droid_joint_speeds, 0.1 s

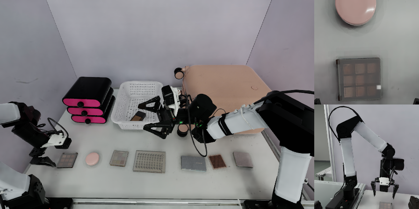R joints 51 109 56 75 -51 17, 194 45 309, -23 94 24, 97 24 -1, 91. L joints 21 86 45 -59 18 112, 195 421 73, -3 -35 -94, -100 0 3, 91. Camera -166 0 682, 75 1 -67, 1 -100 0

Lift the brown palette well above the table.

[0.00, 0.00, 0.01, 0.00, 0.00, 0.00, 0.01, 0.03, 0.17, -0.10, 0.23, 0.01, -0.01, 0.00]
